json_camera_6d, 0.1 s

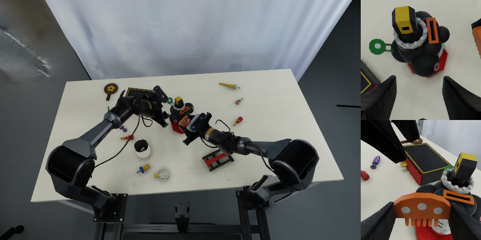R 24 11 879, -66 -32 67, 63 -72 28, 55. L -70 -37 879, 45 4 89, 58 75 -33, 47. Camera 934, -1 -53 -85
{"right": {"position": [0.024, 0.011, 0.879], "rotation": [-0.398, -0.611, -0.684, 0.633, -0.723, 0.278], "gripper": 0.055}, "left": {"position": [-0.070, -0.037, 0.879], "rotation": [0.682, -0.660, -0.314, 0.576, 0.750, -0.326], "gripper": 0.047}}

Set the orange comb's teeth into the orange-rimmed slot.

{"right": {"position": [0.020, -0.023, 0.893], "rotation": [-0.265, -0.626, -0.734, 0.692, -0.653, 0.307], "gripper": 0.044}, "left": {"position": [-0.071, -0.037, 0.879], "rotation": [0.682, -0.661, -0.314, 0.577, 0.749, -0.326], "gripper": 0.047}}
